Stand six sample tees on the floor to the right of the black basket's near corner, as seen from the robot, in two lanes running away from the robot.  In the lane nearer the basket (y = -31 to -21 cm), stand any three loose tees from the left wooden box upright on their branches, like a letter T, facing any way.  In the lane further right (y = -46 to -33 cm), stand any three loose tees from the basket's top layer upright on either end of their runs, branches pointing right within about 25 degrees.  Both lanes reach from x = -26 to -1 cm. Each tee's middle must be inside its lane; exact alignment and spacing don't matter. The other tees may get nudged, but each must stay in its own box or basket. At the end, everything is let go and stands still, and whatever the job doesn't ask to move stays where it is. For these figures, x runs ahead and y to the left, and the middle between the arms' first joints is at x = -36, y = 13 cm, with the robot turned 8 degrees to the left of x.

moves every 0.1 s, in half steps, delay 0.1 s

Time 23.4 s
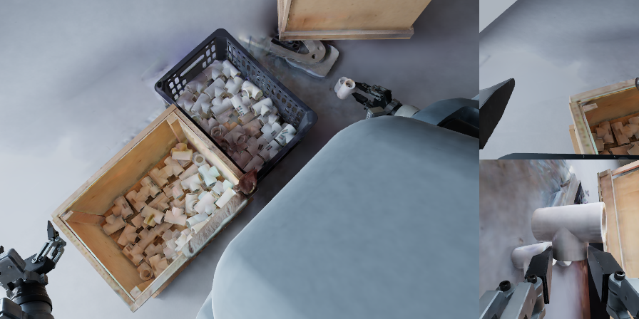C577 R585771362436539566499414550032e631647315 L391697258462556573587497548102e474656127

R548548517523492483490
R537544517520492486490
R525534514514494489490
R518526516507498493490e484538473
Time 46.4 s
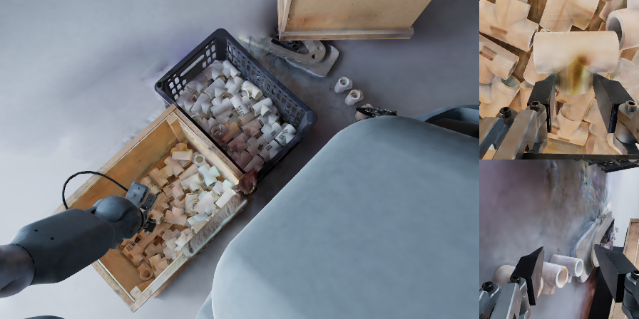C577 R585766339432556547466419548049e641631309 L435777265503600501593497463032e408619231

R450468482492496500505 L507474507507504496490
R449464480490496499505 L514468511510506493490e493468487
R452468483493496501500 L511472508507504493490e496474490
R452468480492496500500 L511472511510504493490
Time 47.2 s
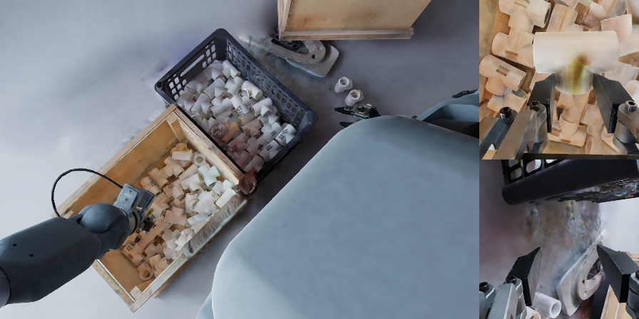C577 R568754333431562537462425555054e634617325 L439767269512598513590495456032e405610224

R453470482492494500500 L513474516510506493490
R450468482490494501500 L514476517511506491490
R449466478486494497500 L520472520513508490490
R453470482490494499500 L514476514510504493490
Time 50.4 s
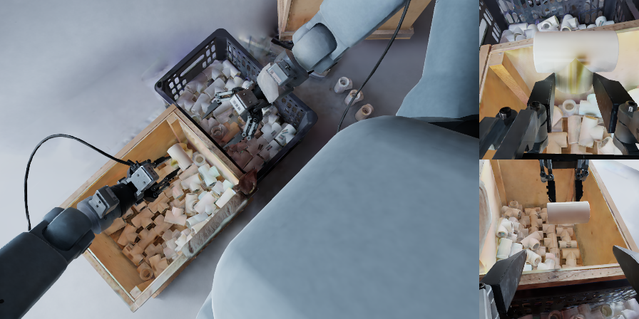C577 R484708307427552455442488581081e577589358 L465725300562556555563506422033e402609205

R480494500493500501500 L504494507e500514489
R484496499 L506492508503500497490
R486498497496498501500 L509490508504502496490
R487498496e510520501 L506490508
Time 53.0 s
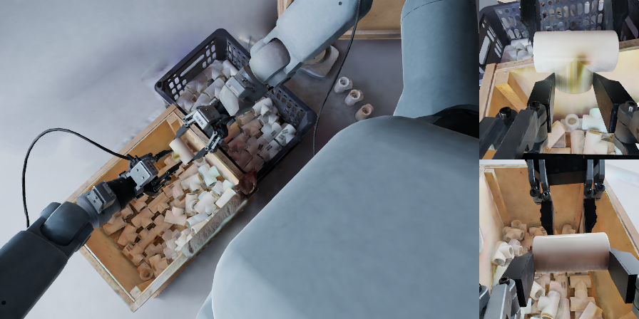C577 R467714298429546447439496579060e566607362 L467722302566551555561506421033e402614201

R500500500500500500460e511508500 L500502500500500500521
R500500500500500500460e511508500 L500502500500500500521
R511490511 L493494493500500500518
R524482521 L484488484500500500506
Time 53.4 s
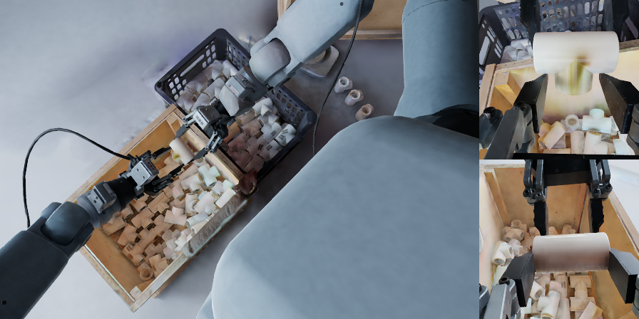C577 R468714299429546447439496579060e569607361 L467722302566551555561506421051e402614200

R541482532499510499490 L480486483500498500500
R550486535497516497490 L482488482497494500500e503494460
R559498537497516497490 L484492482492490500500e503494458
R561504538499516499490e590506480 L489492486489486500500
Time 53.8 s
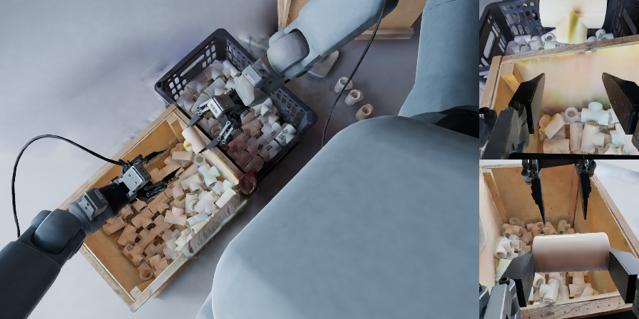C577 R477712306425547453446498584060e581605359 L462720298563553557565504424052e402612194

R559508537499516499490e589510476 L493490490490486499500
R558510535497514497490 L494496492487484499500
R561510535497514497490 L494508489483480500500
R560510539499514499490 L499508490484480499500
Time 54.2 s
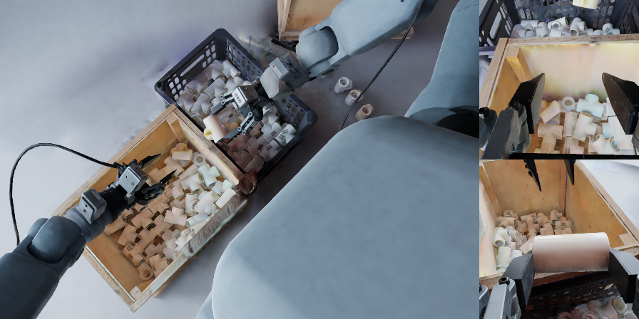C577 R488713314421547460455499589060e597605355 L460720297556559559574497433052e403610189

R558510538499514499490 L500510489483480497500
R558510541500514497490 L499514487482480499500
R558510541500514497490e575510456 L500512489484482499500
R558510544499514496490e575512450 L500516489484480499500e503508486
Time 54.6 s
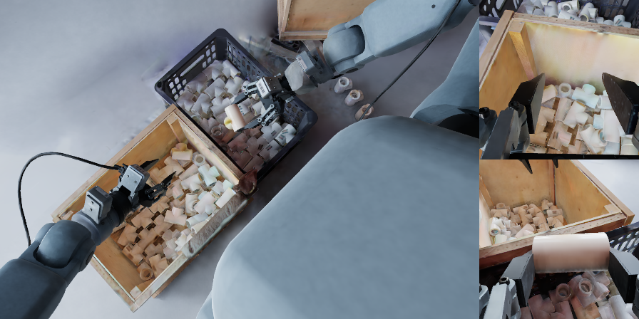C577 R500715321418548467463501593060e610606348 L459723296548565559583489445052e403610186

R558512547500516494490 L497520489483478500500e501512487
R557512545500516494490 L501518490484480499500
R555510544500516492490 L503518492484482499500
R560512545500518489490 L500522489484480499500
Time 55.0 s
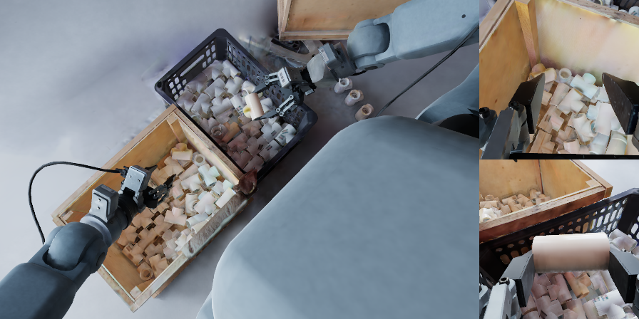C577 R511718329418552475473503596060e624609337 L457727293538573557590483461052e403611185

R555508547500518492490 L501520490484480499500
R552508547500520492490 L500522489484480499500
R557510548500522486490 L500522492486480500500
R557510545500520486490 L500524489486482500500
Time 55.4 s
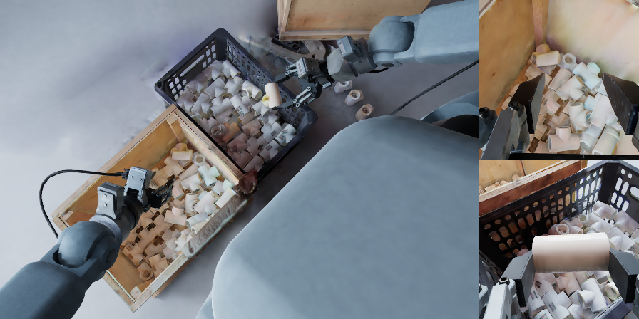C577 R522721338420559487488506599060e635611324 L456732292530579554595479478052e403613187

R552510541499520487490 L501524487484482499500
R557516539499522484490 L497526489483480500500e501524507
R558522538499526482490 L497528489484480501500e500528508
R558526535497526483490 L499528490486480500500
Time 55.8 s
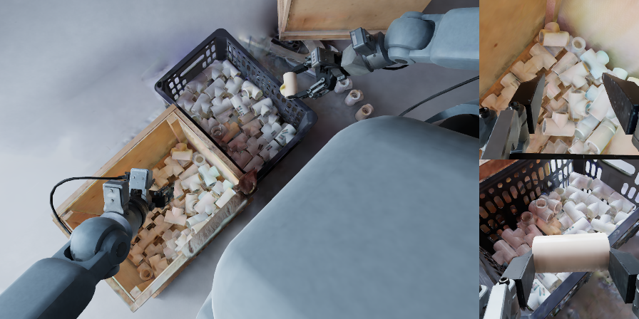C577 R533724347426567498504507600060e641613315 L454738289522585548597478495052e403616189

R554532528497524486490 L497530489484480499500
R558542527497526486490 L493532487484478499500
R557544522497524486490 L490532487486480500500
R552552515497524489490 L491534489484480499500
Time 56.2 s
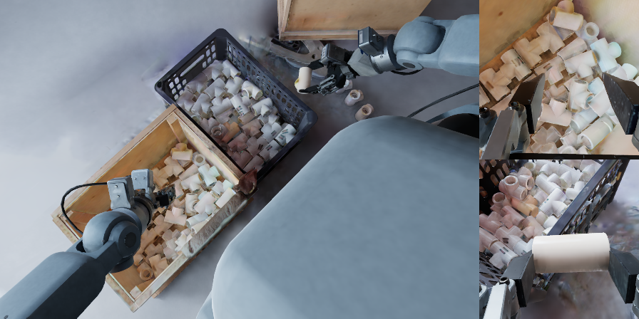C577 R542732353433574509522507597060e642613312 L453744286516590541597478512052e403620193

R548558514497524489490 L490534490483480500500
R544560510496522490490 L487532490483480500500
R533562510497522492490e492522514 L489534489484480499500e504530516
R528570506499522490490e487528518 L486536489484480499500e504532516
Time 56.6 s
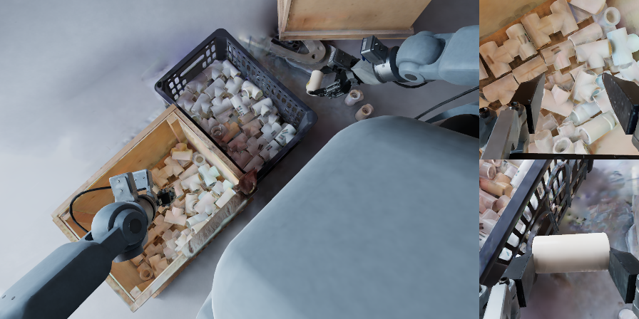C577 R549743356440578519539507592060e641615314 L451751284511594532594479529052e403624198

R523568503497520492490 L489536489484480499500
R517568503497518492490 L486536492483480500500
R516572504499520490490 L486536492483480500500
R511570500499520493490 L486536492484480499500
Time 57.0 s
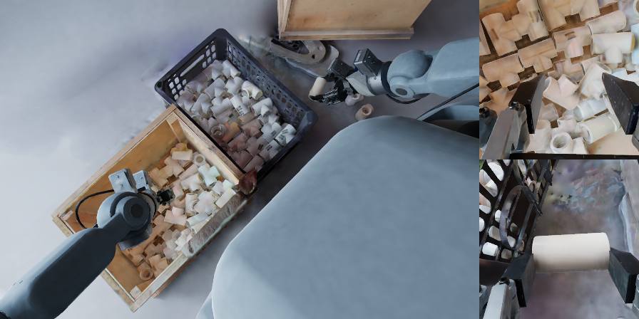C577 R553758357449582526552505585060e639624315 L449758281508597522588483544052e404629203

R507570499499520493490 L484536490484480499500
R504572501499520493490 L482538490483478500500
R500566503499518493490 L483536492484480501500e511534517
R500540500499510496490 L489522497492488500500e509524506
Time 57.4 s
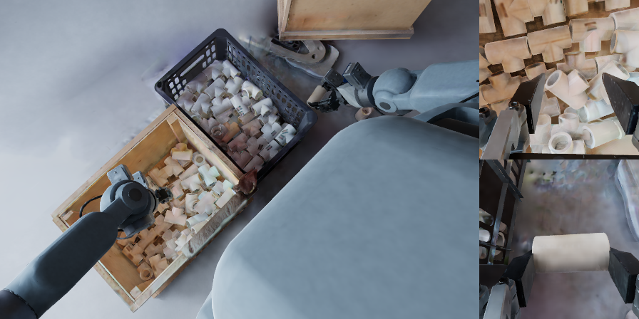C577 R554772357458585532564503577060e638637310 L446765278506599511581489558052e406634208

R499532501 L493518496493490499500
R500536503500504500490 L492518497492490500500
R503538497e491542475 L492520497492490500500
R501530499499504499490 L492516497494492500500
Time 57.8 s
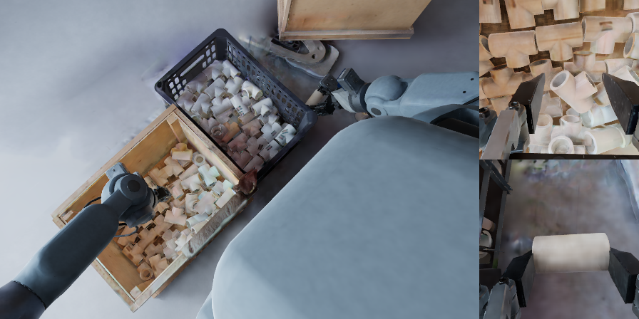C577 R554778358459585533565502576060e637645306 L445769277506600506576491564052e407637210

R501524501 L493512496496494501500
R499518501 L496510496496494501500
R500512497 L499506499
R500510497 L497506500497496500500
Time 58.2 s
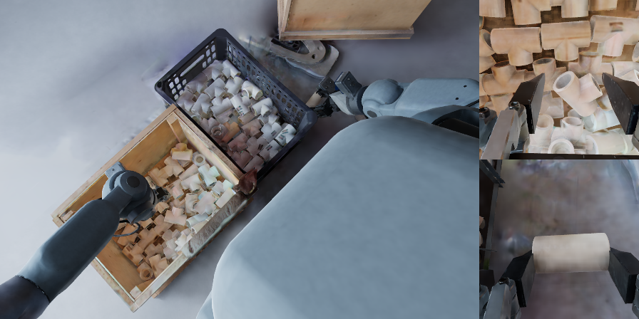C577 R554782358460585533566502575060e635649304 L444771276505600504574494567052e408638211

R499512499 L496508499
R500516497 L494510500497496500500
R500514497 L496510499496494499500
R500512497 L499508499
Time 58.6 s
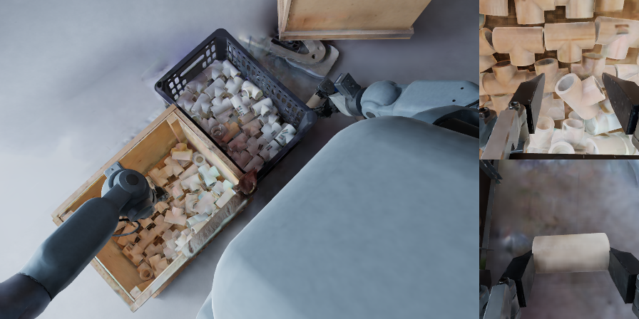C577 R554784358460585533566502575060e635651304 L443772276506600501572495569052e408639212

R499508496 L496504499
R499504496
hold
hold
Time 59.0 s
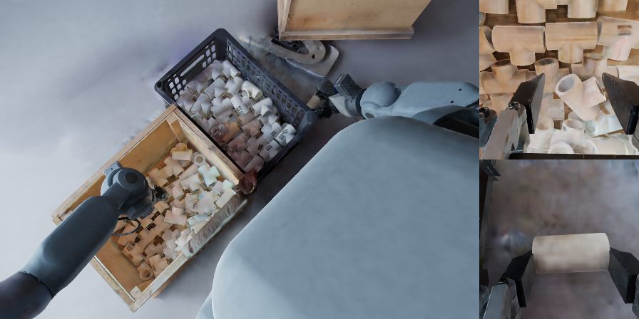C577 R554785358460585533566502575060e634652303 L443773276506600501571495570052e408640213

hold
hold
hold
R500504500 L483510483
R500508500 L467520468500500497500
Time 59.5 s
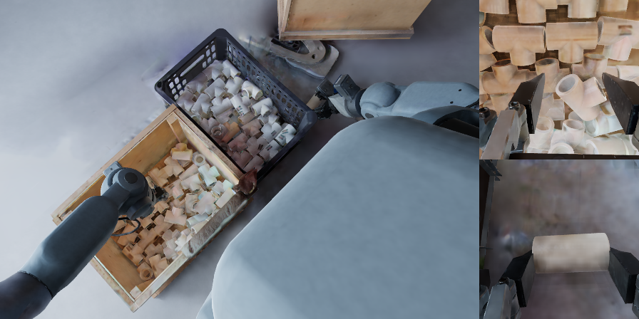C577 R554785358460585533566502575060e634652303 L442773276506600502572494569052e408639211

R500506500500502500520 L455528452497500497495
R499504499499502499520 L453528451496500496495
R500502497499500499518 L460532458499500496493
R499498499500500500507 L462538462e504514473
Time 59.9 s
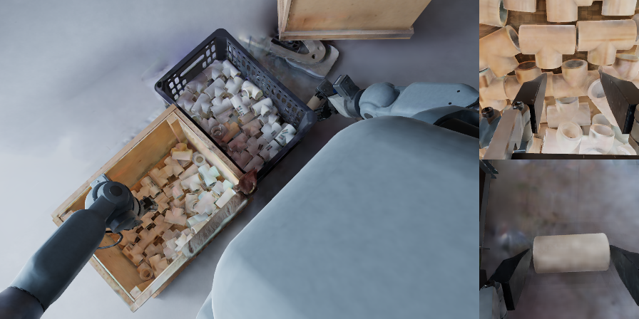C577 R554786358461586533567502574078e634652303 L433778268509600501572492569047e407640206

R508478491 L482542473e507524490
R518458484 L497542489
R523442480501488504500 L503536503
R518432479500478511500 L500532500
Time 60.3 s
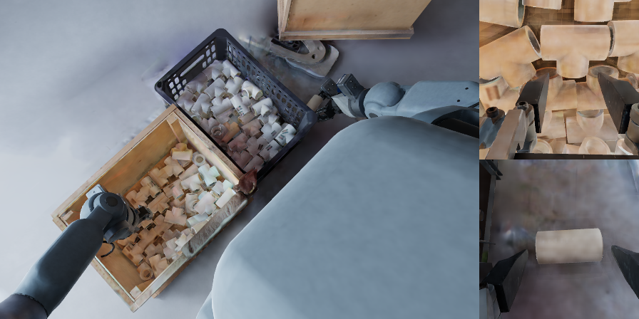C577 R556779356458585533565503576079e637645305 L432786265510600501572492569044e409643205

R516454484499484507500 L499520499
R511454489499484507500 L500520497
R501438484496478516500 L501524499
R506450494497482511500e507448518 L501522496
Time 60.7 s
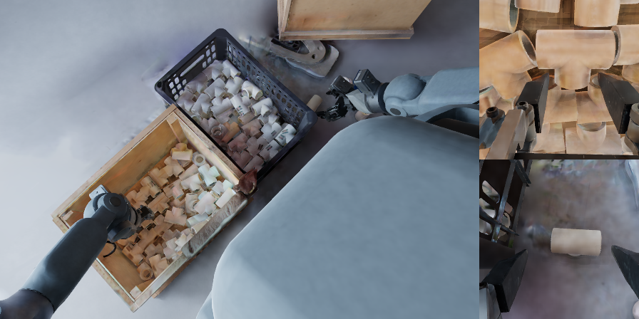C577 R558767352446581525553510584079e640632309 L432791265510600501571492570044e410645206

R501450493497482511500e503456514 L501512496499500499460
R491438489496478516500 L500504497499500499460
R494450497497482511500 L499502499500500500467
R487450496497484511500 L501500499500500500469
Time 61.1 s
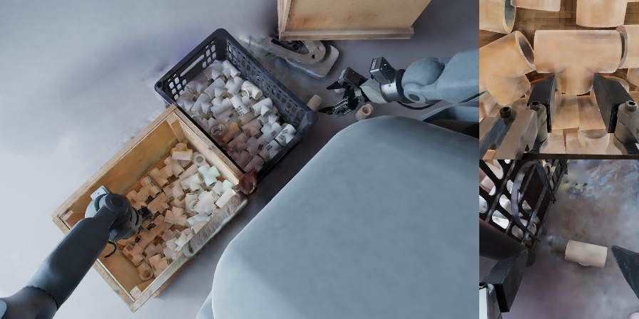C577 R557756351436575515540516590079e640623314 L432792265510599501571492570032e410647207

R482442490494480517500 L501500499500500500469
R480448497496482513500 L501500499499500501469
R475444497497480514500 L499474499
R458426489496474518500 L499448499
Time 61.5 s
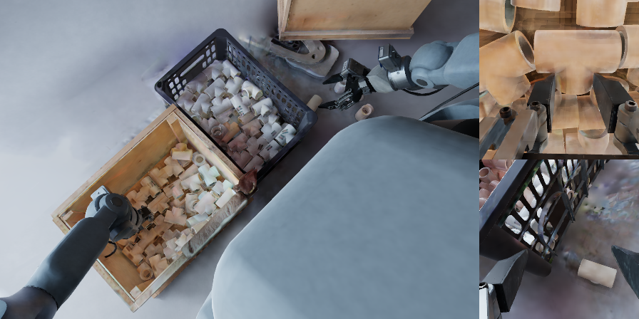C577 R553744349427568503525523594079e639617317 L432791264510600500571493570032e410645206

R450430490497476517500 L500444503506506500490
R450442490499480513500 L506454508513514499490
R456454485499484510500e500500500 L507464507513516499490
R450454485501484510500e500502500 L510464507516522499490
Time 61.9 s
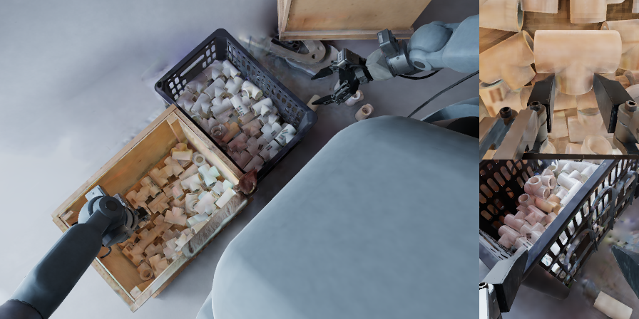C577 R544732346421561490508526596079e638615319 L431781265510599505576489564032e407639200

R442452482503484511500 L516460513521528499490
R436456479503484511500 L518456513523530500490
R439462476503484508500 L521456516523530500490
R443466475504486507500 L524456521524530499490
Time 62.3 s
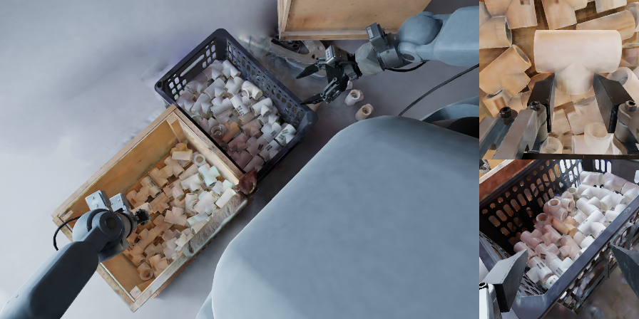C577 R534724342419555483496524597079e637615321 L434773268512597519588481544032e406634193

R443468475506486506500 L524456524524530499490
R439470473506486506500 L526456525524530501490
R438470472506486506500 L526454525524530501490
R441474469507486504500 L530454527524530499490
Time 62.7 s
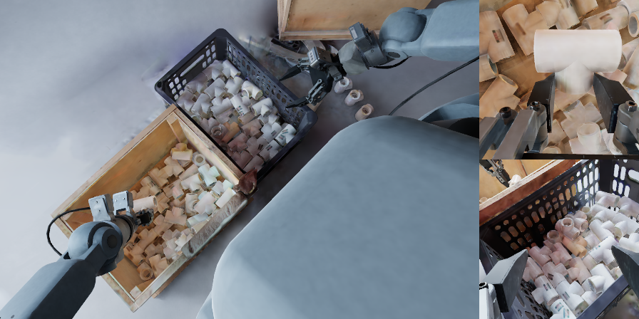C577 R523718337418553478486520597079e634613326 L439765273518593532595475519032e405629187

R442476468507486504500 L528454528524530499490
R441476466507486504500 L527454530524530501490
R442478465507486504500 L527456530524530501490
R445480462507484504500 L530454532523530500490
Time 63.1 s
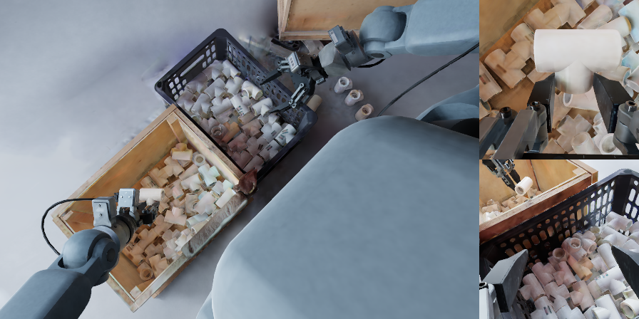C577 R512714332419552473477514596079e628610333 L445756279526586543596474493032e405625184

R443482461509482506500 L528454531523530500490
R443484461509482506500 L527454532525530500490e501496487
R448488456507480504500 L526454531523530500490e503498489
R452490455507478507500 L527452535523530500490
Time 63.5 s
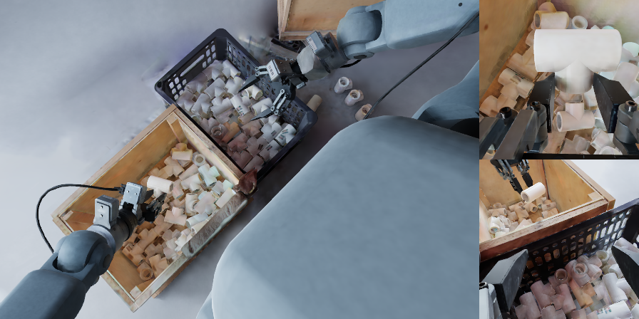C577 R501711325421551467465507593079e616605344 L452747285537579549592477467032e405623183

R449488458509478508500 L524450541525530500490
R450492456507478507500 L524450541525530500490
R449490455507476507500 L523450540524530501490
R450492453507478507500 L524450541524530501490
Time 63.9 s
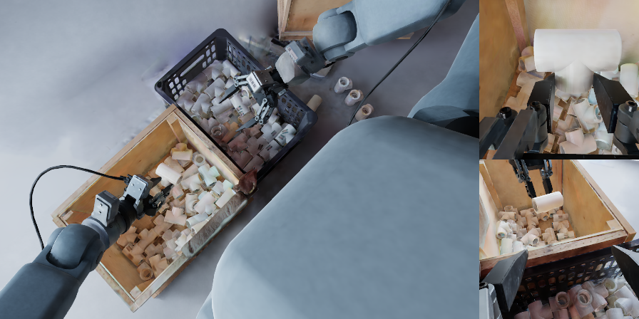C577 R491708316424549457450499587079e602602352 L459737291549569552581485444032e404622184

R452492461506482508500 L523452540523528500490
R473496473501488504500 L510470527513516501490
R479498482501494501500 L507474524513514501490e500506506
R479500484503496500500 L513470524516516501490e500508506
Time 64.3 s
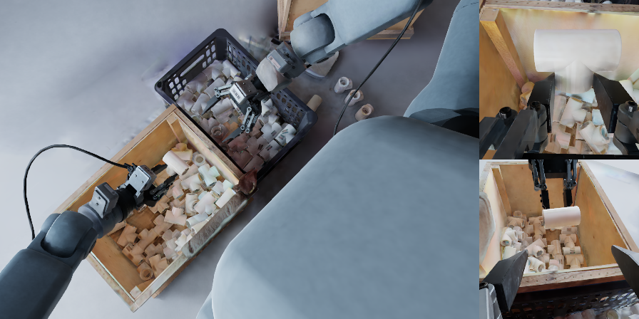C577 R484707311426547452443495582079e592602356 L463730296557564552571492430032e404622188

R476496482 L513472524514514500490
R482496484500496500500e492510503 L510478518510512501490
R487498487e497510503 L506482517507510501490
R491498492 L506482517508508500490
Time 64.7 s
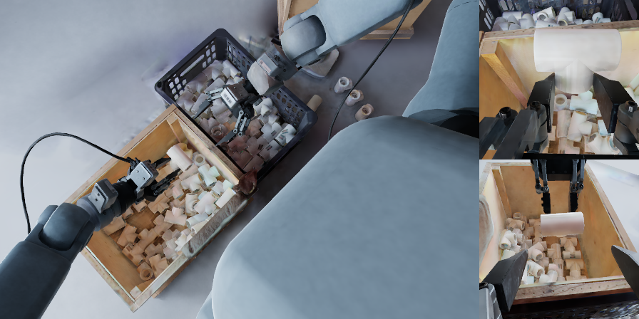C577 R480706308427547450441494580079e589602357 L466726299562560550564497424032e403622189

R491500494 L503484514508506500490
R491498492 L503486511506506500490
R491498492 L504486513504506501490
R493498493 L503486514506506500490
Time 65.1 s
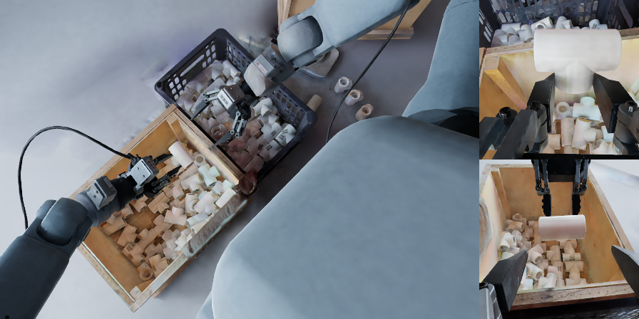C577 R479706307427547450441494580079e588602358 L467724301565558550561500421032e403622191

R493500493 L503486511506506500490
R497500494 L500492508
R499500496 L500494506
L499494507
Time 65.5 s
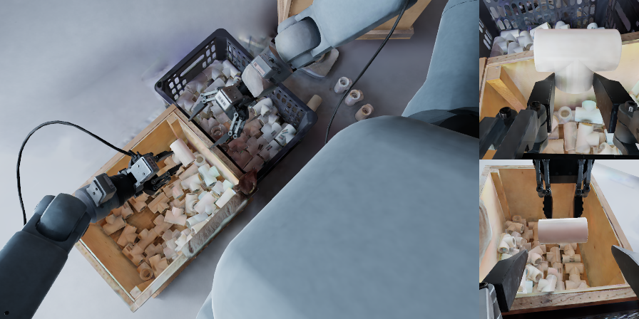C577 R478706307427547450441494580079e588602358 L467723301566557549559502419032e403622192

L497494506
L497494506
L500496506
L499498504
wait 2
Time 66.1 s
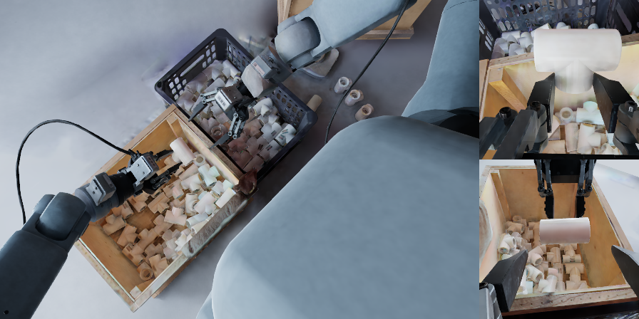C577 R478706307427547450441494580079e586603358 L467722302566557549559502419032e403622192

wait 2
R482514484
R463526472499502499500
R462530468
R466528475
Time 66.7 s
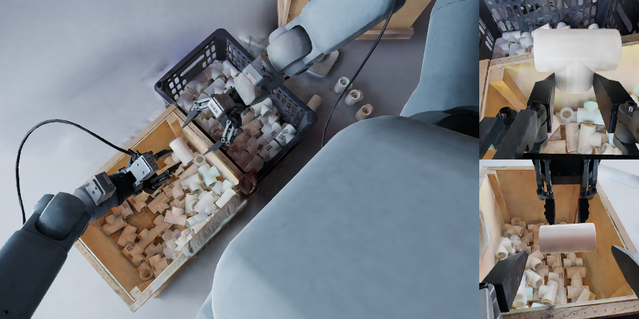C577 R472709302427547450441495581079e579605360 L467722302566557549559502419032e403622192

R467526479499500499495
R467524479499500499495
R482516490500500500460
R496506499501500501460
